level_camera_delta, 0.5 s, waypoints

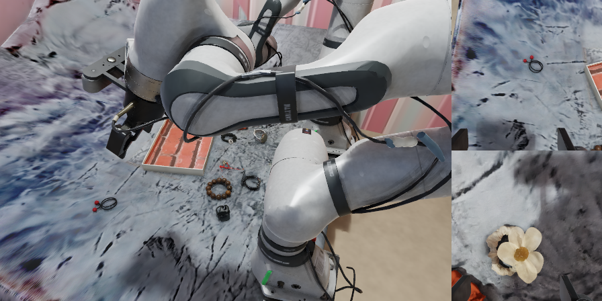R 75 690 1149, -1 100 0, 72 0 69, 89. L -198 379 461, -42 89 19, 40 -1 92, 89. Camera 767, 0 66 76, 100 0 0

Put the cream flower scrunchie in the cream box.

R490519501500503500500
